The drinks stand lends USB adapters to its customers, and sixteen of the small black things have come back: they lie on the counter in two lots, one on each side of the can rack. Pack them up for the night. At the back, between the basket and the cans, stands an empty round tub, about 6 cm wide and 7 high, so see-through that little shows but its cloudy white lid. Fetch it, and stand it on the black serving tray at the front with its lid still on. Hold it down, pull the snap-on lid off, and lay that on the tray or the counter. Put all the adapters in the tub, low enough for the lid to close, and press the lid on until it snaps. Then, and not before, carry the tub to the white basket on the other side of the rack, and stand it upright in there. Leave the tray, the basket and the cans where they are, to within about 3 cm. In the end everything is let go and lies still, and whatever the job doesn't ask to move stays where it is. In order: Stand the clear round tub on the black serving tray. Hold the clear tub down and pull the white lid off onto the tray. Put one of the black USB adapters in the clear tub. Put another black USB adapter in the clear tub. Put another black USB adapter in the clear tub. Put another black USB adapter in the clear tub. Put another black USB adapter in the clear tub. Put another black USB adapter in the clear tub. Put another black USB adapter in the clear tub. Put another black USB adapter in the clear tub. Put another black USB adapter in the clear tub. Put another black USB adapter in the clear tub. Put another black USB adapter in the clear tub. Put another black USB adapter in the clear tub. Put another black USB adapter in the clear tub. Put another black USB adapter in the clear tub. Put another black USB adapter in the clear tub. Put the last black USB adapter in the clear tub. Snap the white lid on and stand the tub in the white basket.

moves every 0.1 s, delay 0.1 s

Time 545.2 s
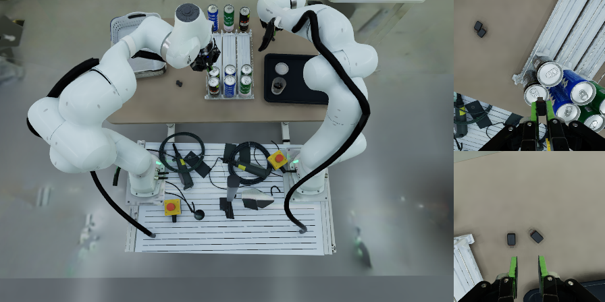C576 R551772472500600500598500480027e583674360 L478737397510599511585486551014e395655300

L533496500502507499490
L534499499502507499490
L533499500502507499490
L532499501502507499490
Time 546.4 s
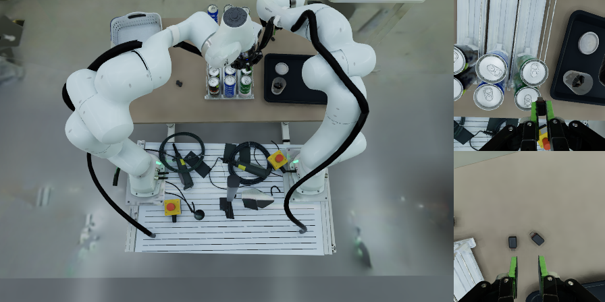C576 R551772473500600500598500479027e582675361 L520737398519597514595478521014e411658319

L532510500502506499490
L530513501502507499490
L530515500502507499490
L528517500502507499490
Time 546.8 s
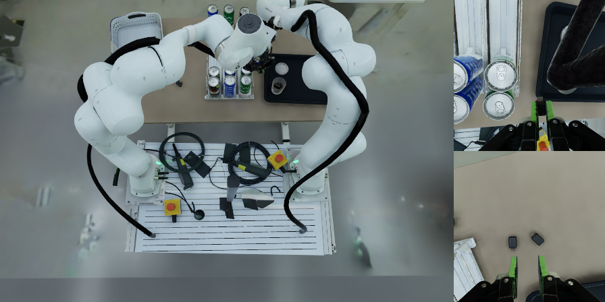C576 R551772473500600500598500479027e582675361 L533742398522596515597476511014e417661327

L527518500502507499490
L525520501502507499490
L524521501502507499490
L522521500502506499490
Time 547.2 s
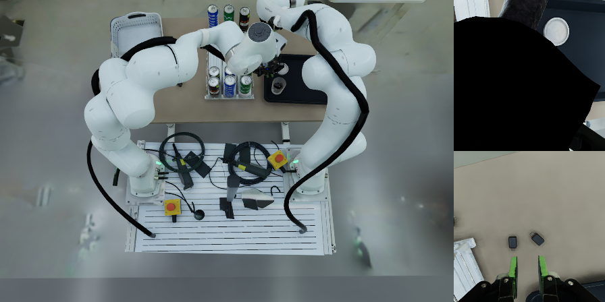C576 R551772473500600500598500478027e582675361 L544751398525596515597475500014e424665333

L518518500502505499490
L514513501501504500490
L507505501
L506504501501502500490
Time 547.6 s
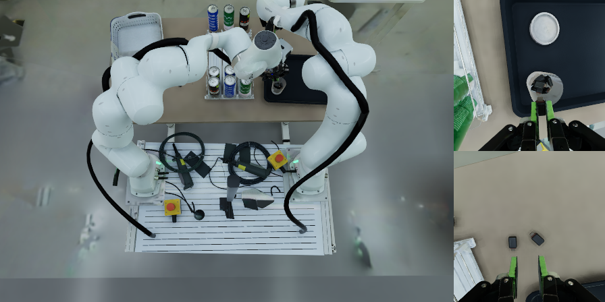C576 R551772473500600500598500478027e582675361 L551758398527595515596474494014e429670337

L506505500501503500490
L508508500
L506507502501502500490
L505504502
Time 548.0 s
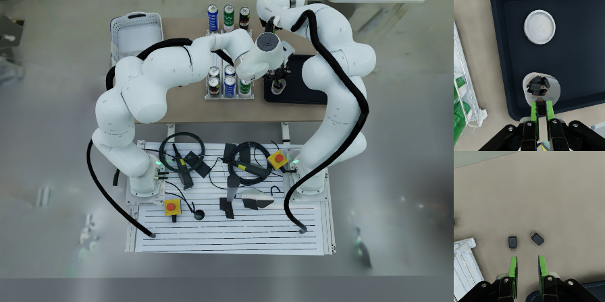C576 R551772473500600500598500478027e582675361 L554761398527595515596474490014e431671339

L505503500501501499490
L505505500500501499490
L505505501501502500490
L502502501
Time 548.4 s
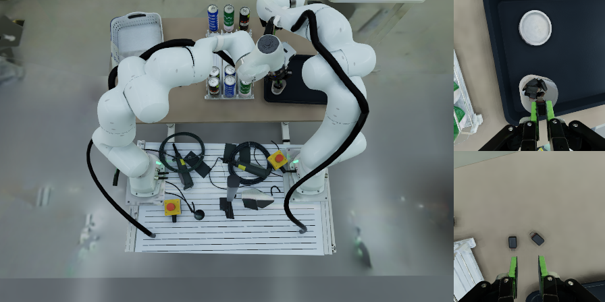C576 R551772473500600500598500478027e582675361 L556763398528595515596473488014e432673340

L501499501
hold
hold
hold
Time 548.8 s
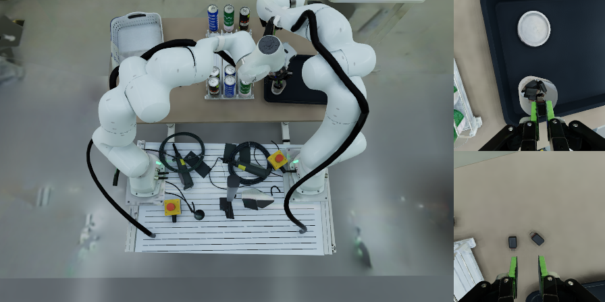C576 R551772473500600500598500478027e582675361 L556763398528595516596474487014e433673340

hold
L496502499
L493505498
L494509498
L498510500
L501507500499500499514
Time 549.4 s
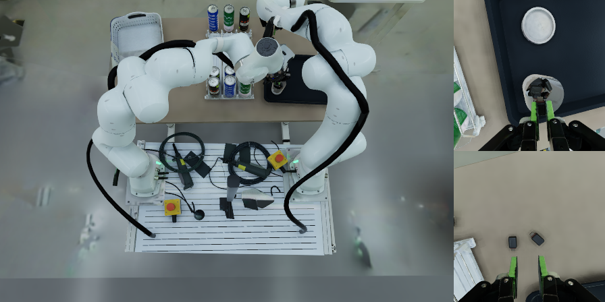C576 R551772473500600500598500478027e582675361 L554765397528595516596474487014e432672339

L501503501500500499506
L501500500500500500506
hold
L498492499
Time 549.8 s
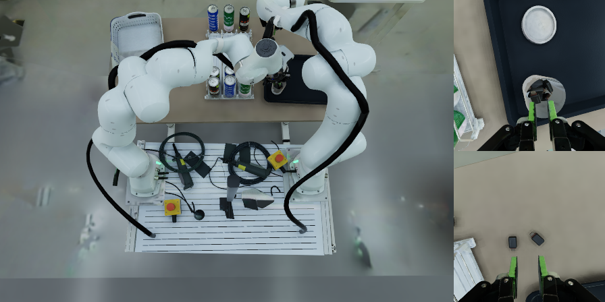C576 R551772473500600500598500478027e582675361 L554767398528595516596474487019e432672340

L495484498
L488474497500502501500
L484471497500506501500
L481471500500509501500
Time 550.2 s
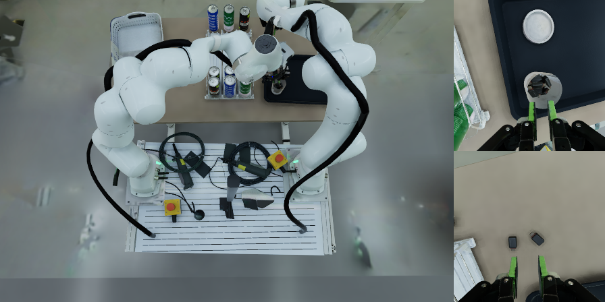C576 R551772473500600500598500478027e582675361 L552759397528595516595474485019e429670337

L479474501500511502500
L477476501500512503500
L477476501500512503500
R501501501500498500500 L474479502500512502520
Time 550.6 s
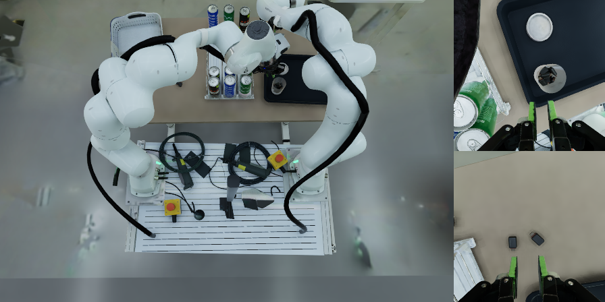C576 R551772473500600500598500478027e582675361 L543747398527595513593478469019e422665333

R502502501500495500500 L471483503500512502520
R504505501500489500500 L468489503500512502517
R505507502500485500500 L467492502500512502508
R505507502500484500500 L467495502500511502500
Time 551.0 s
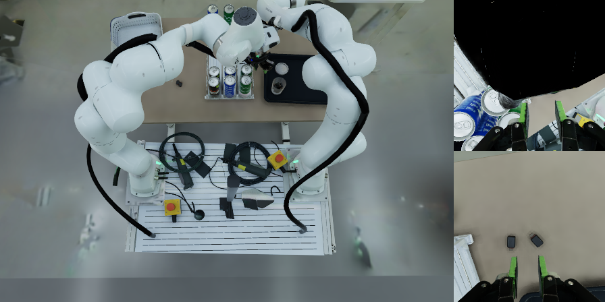C576 R552773473500600500599500490027e583675362 L531741399525596509586481453040e415661327

R505507503500483500500 L466496503501511502500
R505507503500482500500 L466497504501512502500
R505508503500482500500 L466499503501512502500
R505508502500483500500 L466500503500512502500
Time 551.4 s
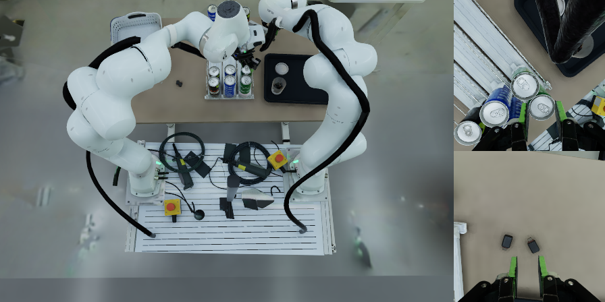C576 R554776473500600500599500516027e584676363 L517739400523597506578485439040e410658320

R505508502500483500500 L466501503500512502500
R505509502500485500500 L466500504500512502500
R504511503500488500500 L466500504501512502500
R502514502500494500500 L466500503501512502500
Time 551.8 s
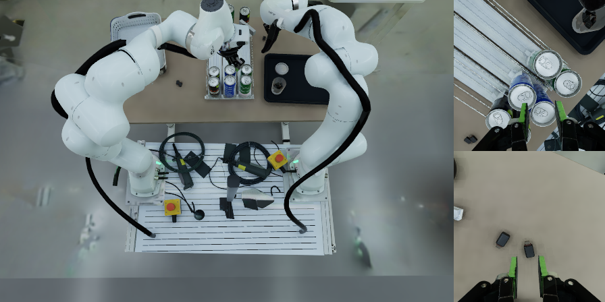C576 R556779474501600500592500538027e585676364 L502739402520598503566489426040e405656315

R501515502 L466501503501511502500
R500514501 L466501504500511502500
R500512501 L466501504500512502500
R500508501 L466503503501512502500
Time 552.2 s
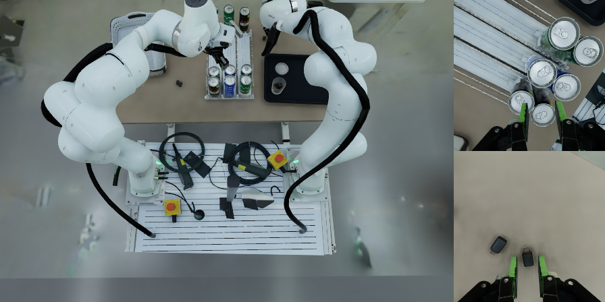C576 R556785474500600499591500541027e585678365 L488739403517599501552492415040e401655310

R500505502 L466505503501512502500
R500502502501500500473 L467508503501512502500
R500501501501500500473 L467509505501511502500
R500501500500500500476 L468512505501511503500
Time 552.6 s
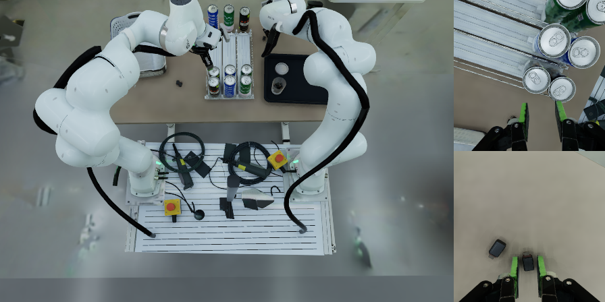C576 R556787474500600500591500541020e585678366 L474741405514599499537494407040e398655306

R500501500500500500484 L469514503501512503500
R500492500500500500486 L470516503501512502500
R500484501500500500486 L470518504501512502500
R500474492499500500486 L472520504502512502500
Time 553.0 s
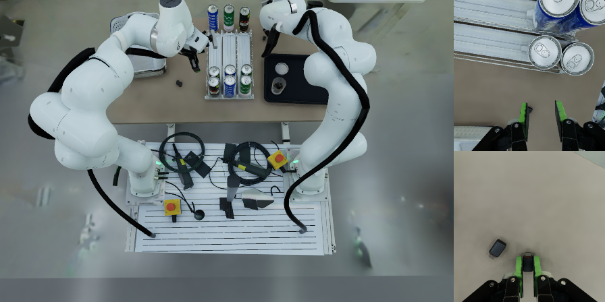C576 R556785474500600500591500541014e585677365 L461747406510599498520496402040e396655304

R500472484 L474522504502512502500
R500479473 L475523504501511502500
R500487467 L474524504501511502500
R499492465 L476524504502512502500
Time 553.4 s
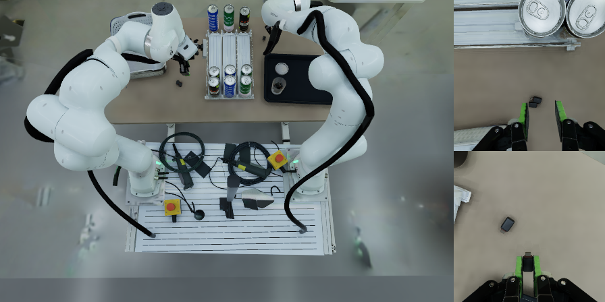C576 R556775467500600499591500541014e587671358 L449756407506600498503498400040e395655304

R498491467 L477525504502512503500
R499489467 L480521504501510502500
R499489466 L485516504500507502500
R499490466 L487513503501506501500
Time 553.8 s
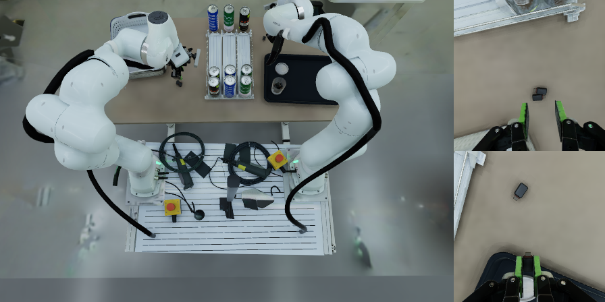C576 R557771453501600499591500541014e589664346 L440765408503600499487499401040e394655305

R498490466 L488513502501506501500
R499490466 L490512502501505501500
R499490466 L491509502500504501500
R499491466 L493507502501504501500
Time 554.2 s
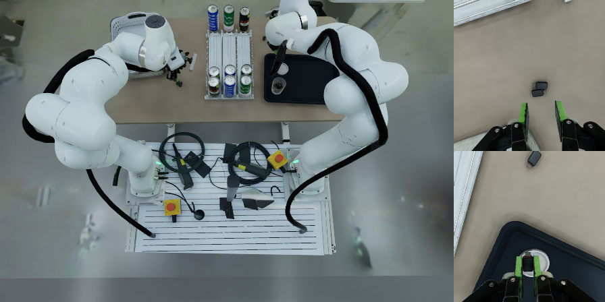C576 R557766439500600499591500541014e592659333 L436770408501600499480500402040e394655307

R499491466 L492508502501504501500
R499492465 L493508502501503501500
R499493464 L495506501500503500500
R499495465 L495505502
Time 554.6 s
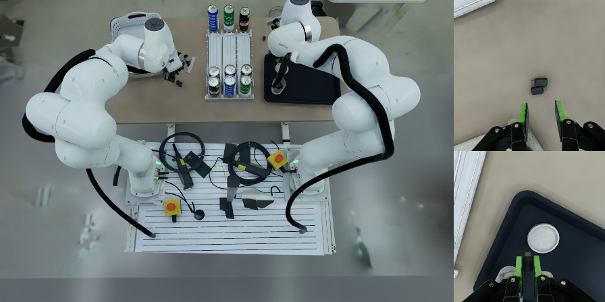C576 R557763425500600500591500541014e595656319 L433773408500600500475500403040e394655307

R499497466 L496503501
R499499468 L499502501
R498500472
R498500478
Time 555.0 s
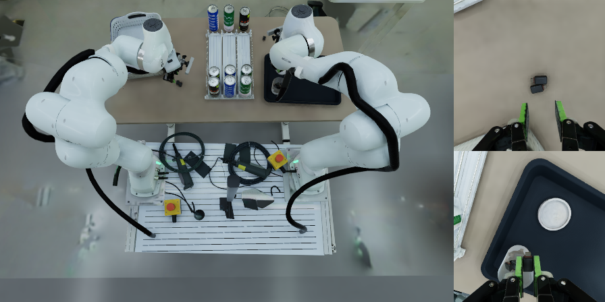C576 R557762411500600500591500541014e598655307 L432774409500600500474500404040e394655308

R499500489
R500500491
R499501490
R499501487
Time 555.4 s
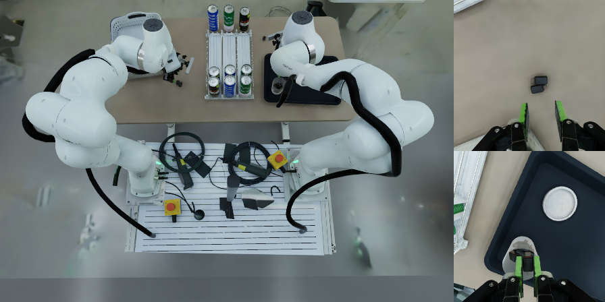C576 R557762406500600500591500541014e600656302 L432774409500600500474500404040e394655308

R499500489
R499500492
R499501493
R499501492
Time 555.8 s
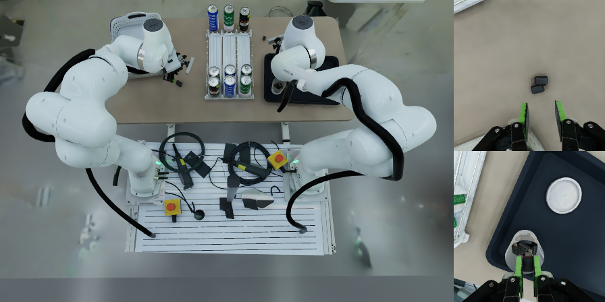C576 R557762402500600500591500541014e601656298 L432774409500600500474500404040e394655308

R499500492
R499500495
R499499498
hold
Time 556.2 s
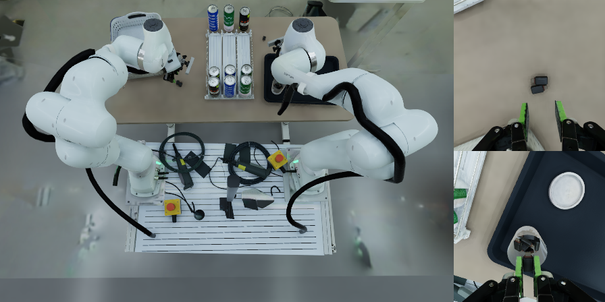C576 R557763400500600500591500541014e602657296 L432774409500600500474500404040e394655308

hold
R501505495 L505504498500501500500
R504510490 L510509496
R504514490 L515517495500501500500
R502513494 L515522495500501500500
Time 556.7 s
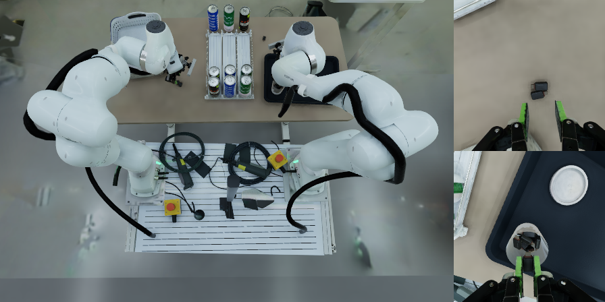C576 R559765398501600499591500541014e602657295 L435776408500600500472500404040e395655310

R499508499501499501514 L509519497
R499503500501499500506 L502515499
R499500501500500500506 L498510500
L499510500
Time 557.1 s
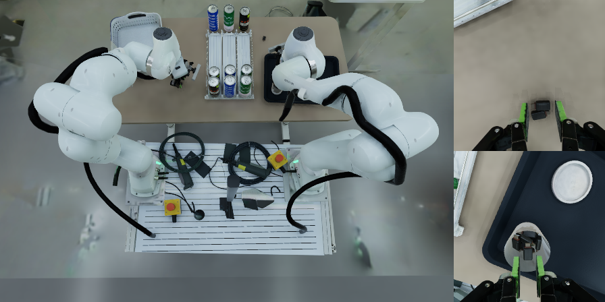C576 R559768397500600500591500541020e602657294 L438784407500600500471500404040e397655314

R500491500 L500508500
R500484501 L500505500
R498479510500502500500 L500502500501500500461
R497481519500504500500 L500501500501500501461
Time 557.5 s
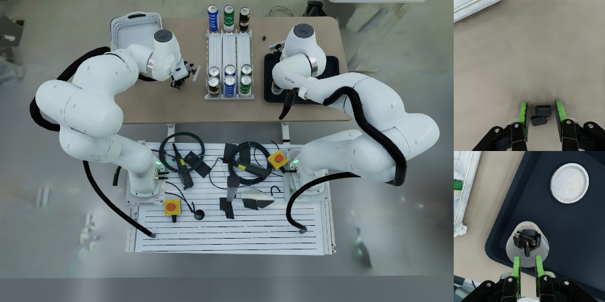C576 R559764398500600500591500541019e602657295 L438786407500600500472500404038e398655316

R495492529499506500500 L499500499500500501465
R495501534499508500500 L499500499500500501473
R494507535500508499500 L499492499500500500473
R494506534500507499500 L499484500500500500473
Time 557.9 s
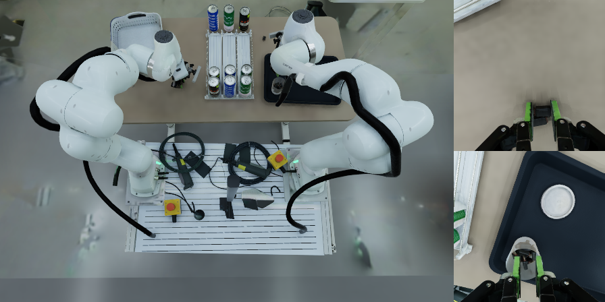C576 R556761409500600500595500531019e599656304 L438786407500600500471500404028e398655315

R493506532500507500508 L502472499
R494506534500508500508 L506466498
R495507534500508500505 L513467497500500499490
R494507534500508499500 L516470496501499498490
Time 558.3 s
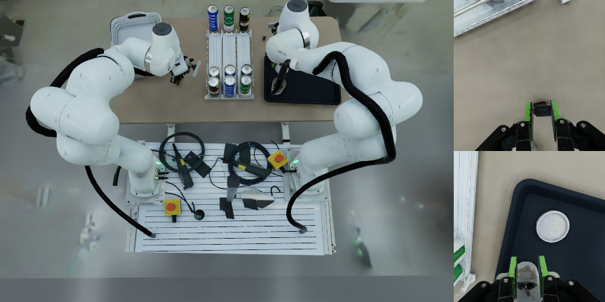C576 R553764422500600500598500520028e594656318 L440775408500600501471501404028e396655310

R494507534500508499500 L518473496
R494507534500507499500 L518472496500499498490
R493507533500507500500 L518470496500499498490
R494506533500508500500 L517470496501499498490
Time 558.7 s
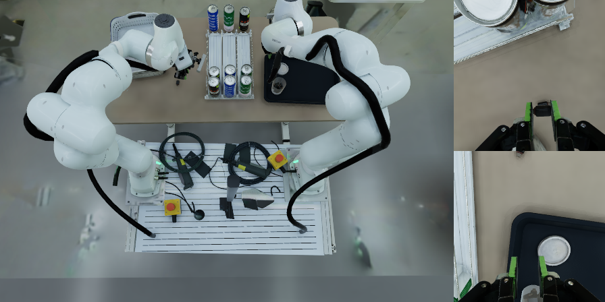C576 R550767436500600500600500509027e591659332 L448763407503600502472503404028e394655305

R494507533500508500500 L518472496501499498490
R494506534500508500500 L520473496
R495507534499508499500 L522475496500499498490
R495506533499507499500 L523476496
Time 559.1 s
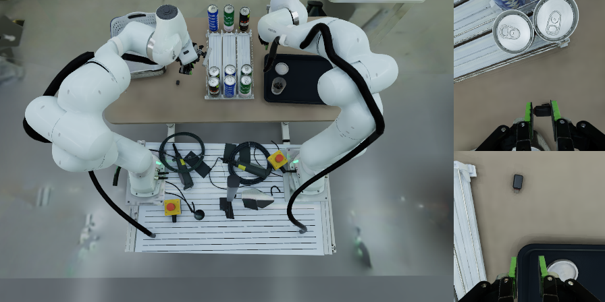C576 R548770450500600500600500497027e588663344 L456752406506600504473505404028e394655302

R495505528500506499500 L526479496501499498490
R496504522500505500500 L527481496
R497502517500504500500 L530485496500499498490
R496502517500504500500 L531487496500499498490
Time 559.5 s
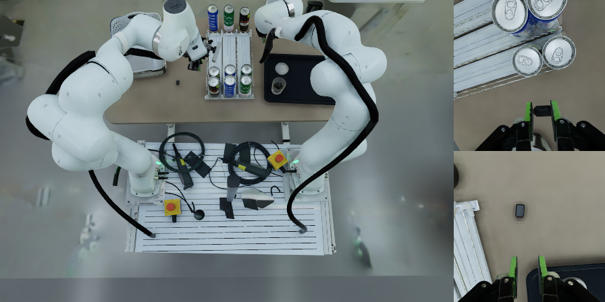C576 R546772460500600500599500488027e586669354 L467743405509599505474507404028e395655303

R496503514500504500500 L531490497
R497503512 L532493496501499498490
R499502510499502500500 L533496496
R499501511499503499500 L533498497501499498490
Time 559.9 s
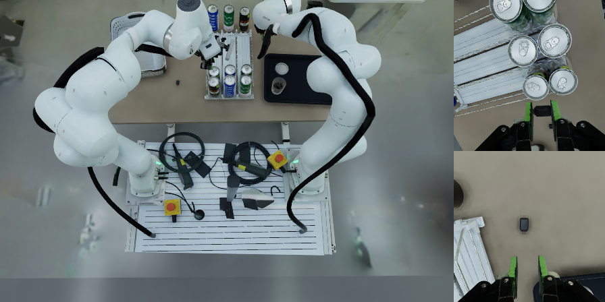C576 R544774465500600500599500484027e584672358 L481739404512599506476509403028e398655307

R497502511 L533499497501499498490
R497502511500502500500 L533500497
R499501506 L533500496501499499490
R501500502 L534499497501499498490
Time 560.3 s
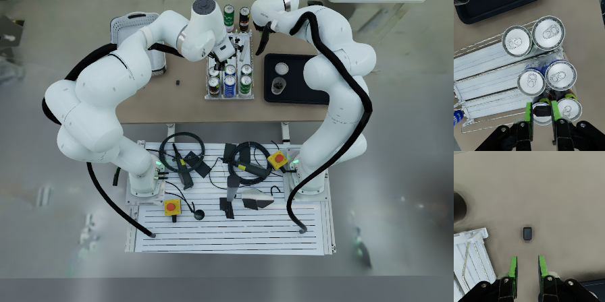C576 R543774469500600500598500480027e583675361 L495739402515599507477511403028e402655312

L533499498501499498490
L532500498501499498490
L533499497502499499490
L534500497502499499490
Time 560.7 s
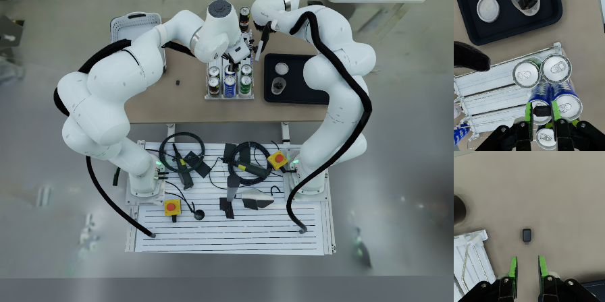C576 R544774470500600500598500480027e583675362 L509739402518598509478513403028e407657317

L533500497501499499490
L533500498501499498490
L533502498
L533504496502499498490
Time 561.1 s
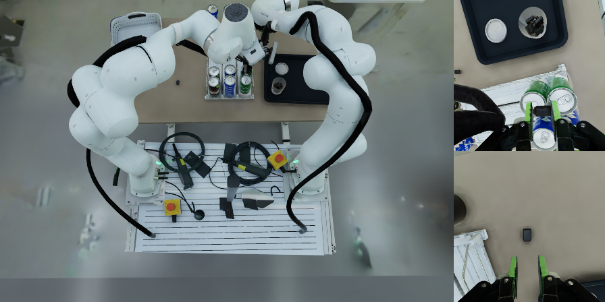C576 R543774470500600500598500480027e583675362 L523740400521597511479515403028e413659324

L533508497
L531510498501499498490
L530513499501498498490
L529515498
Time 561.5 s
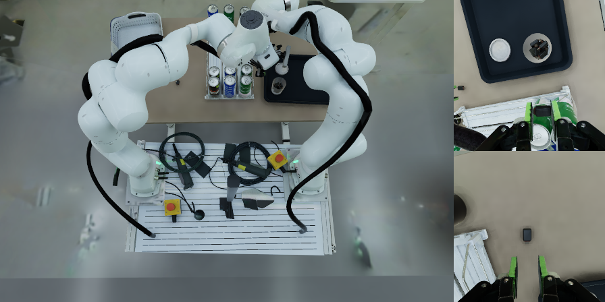C576 R543774470500600500598500480027e583675362 L537743399523597512481517403028e420663330

L527519498502499499490
L527520498502499498490
L521521499
L516519499501499499490
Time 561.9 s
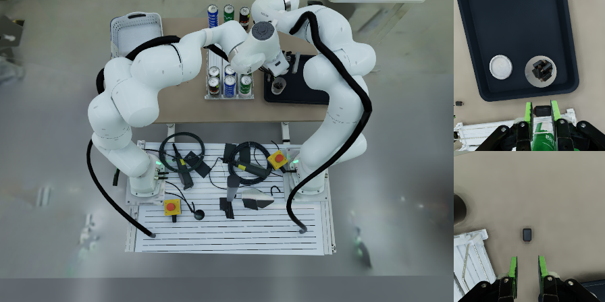C576 R543774470500600500598500480027e583675362 L548752398526596514483519403028e426667335

L512514501
L507507501
L505506500501500499490
L505506500
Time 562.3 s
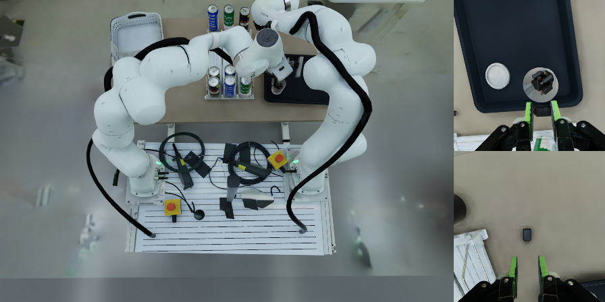C576 R543774470500600500598500480027e583675362 L553758398527595514483519403028e430670337

L505509500
L505508501
L504505501
L504505500501499499490
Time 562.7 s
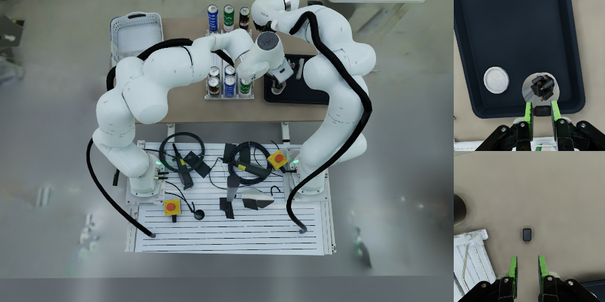C576 R543774470500600500598500480027e583675362 L554761398527595514483520403028e431672338

L504506500
L503506500
L502503500
L501499501
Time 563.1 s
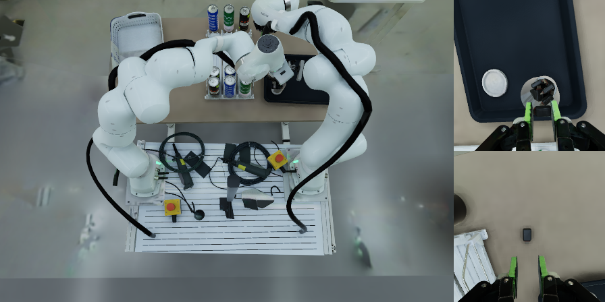C576 R543774470500600500598500480027e583675362 L556763398528595515484520403028e432672339

hold
hold
hold
hold
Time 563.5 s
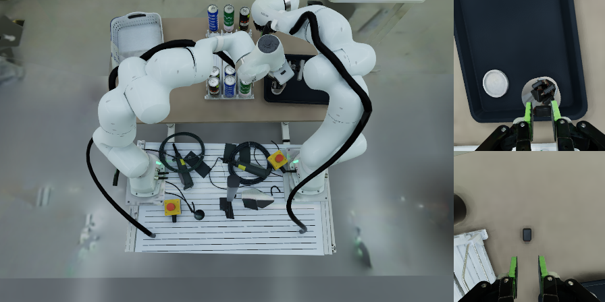C576 R543774470500600500598500480027e583675362 L556763398528595515484520403028e433673339

L503506505
L506512511
L508517511
L507516508
L504507502501500500514
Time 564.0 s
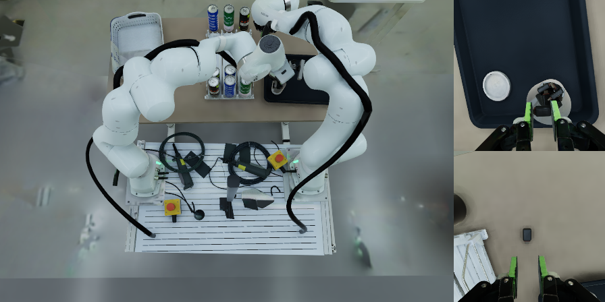C576 R543774470500600500598500480027e583675362 L558768402528595515484520403028e435676342

L501500501501500500506
L500498501500500500507
hold
L497492499
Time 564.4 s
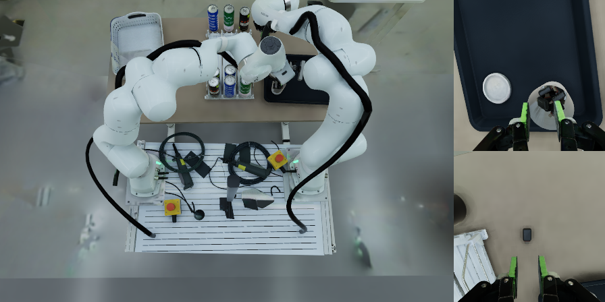C576 R543774470500600500598500480027e583675362 L558769402528595516484521403035e436676342

L496484496
L487475496499498500500
L480473497499496500500
L474476500499493500500
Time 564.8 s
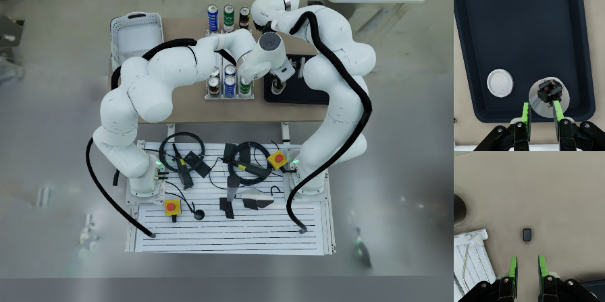C576 R543774470500600500598500480027e583675362 L556762401528595516486520403034e433673340

L472480500498491500500
L472482500498490500500
L471480501498491500500
L472480500498491500500
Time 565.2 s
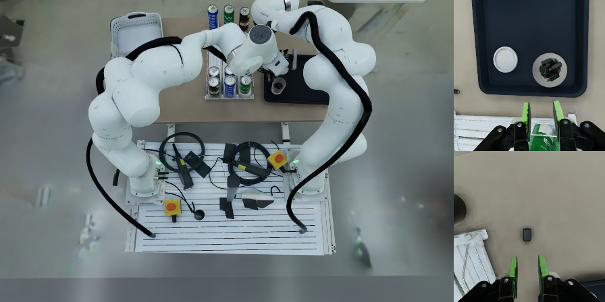C576 R543774470500600500598500480027e583675362 L545753402526595518499518402034e425666334

L471480500497490500500
R501504505500501500500 L471482501498490500500
R502508510 L470482501498491501500
R503517516500503500500 L469484500498491501500
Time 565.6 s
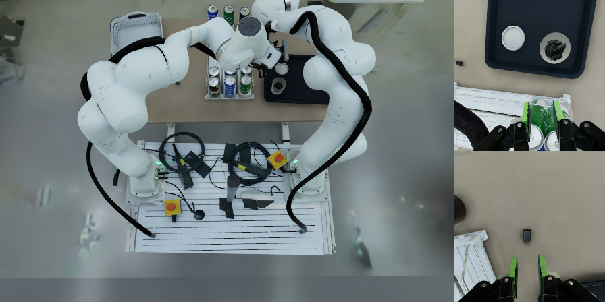C576 R544775470500600500598500479027e583676363 L533744402523596518514515402034e418661327

R503523518500503500500 L469486500498490500500
R502520511 L468489501498490500500
R500514504 L467490500498491500500
R499508500 L467491501498491500500
